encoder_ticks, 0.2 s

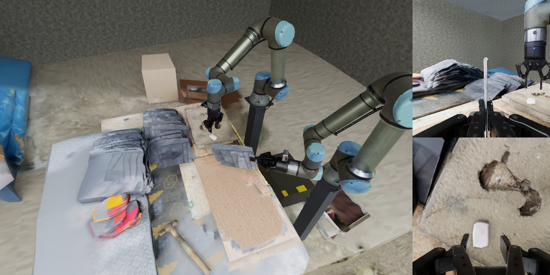R joints 102 -75 108 -124 -90 -95, 499 -142 97, 0 0 -100, -95 -31 0, 48. L joints 53 -90 149 -56 95 3, 434 197 149, 74 -67 -5, -68 -74 -4, 5. Camera 959 823 1057, -28 -66 -70, -92 40 0
3209,1200,3278,635,1023,962,48,2653,1019,3743,1414,3132,2083,5

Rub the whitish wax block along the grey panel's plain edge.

3198,1177,3283,653,1023,952,48,2653,1001,3738,1435,3132,2083,0
